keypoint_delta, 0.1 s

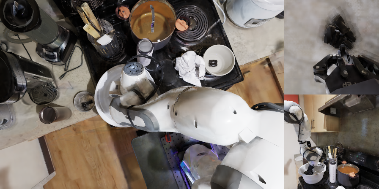R -65 876 -16, -10 91 -41, 62 -27 -74, 15. Camera 916, 0 100 7, 100 0 0

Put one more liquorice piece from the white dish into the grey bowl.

R503488502508497489489504511
